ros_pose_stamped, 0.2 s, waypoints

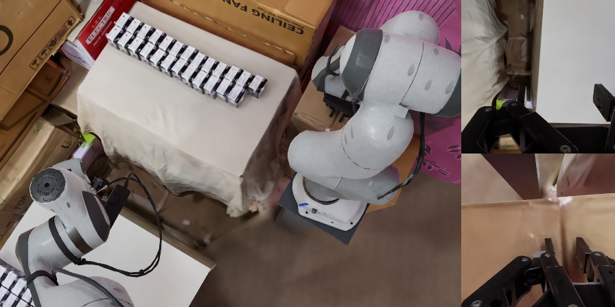R 49 -538 6, -4 29 -96, 100 -2 -5, 28. L 478 67 176, -1 3 -100, -8 100 4, 73. Camera 124 -16 1362, 11 -18 -98, -86 -51 0
right_pose: {position: {x: 0.0494, y: -0.5382, z: 0.0058}, orientation: {x: -0.710, y: -0.688, z: -0.087, w: 0.121}}
right_gripper: {position: 0.0276}
left_pose: {position: {x: 0.4776, y: 0.0666, z: 0.1757}, orientation: {x: 0.041, y: -0.999, z: -0.018, w: 0.003}}
left_gripper: {position: 0.0726}

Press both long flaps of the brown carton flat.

right_pose: {position: {x: 0.0505, y: -0.5372, z: 0.0415}, orientation: {x: -0.710, y: -0.688, z: -0.087, w: 0.120}}
right_gripper: {position: 0.0278}
left_pose: {position: {x: 0.4774, y: 0.0665, z: 0.1756}, orientation: {x: 0.042, y: -0.999, z: -0.017, w: 0.002}}
left_gripper: {position: 0.0716}
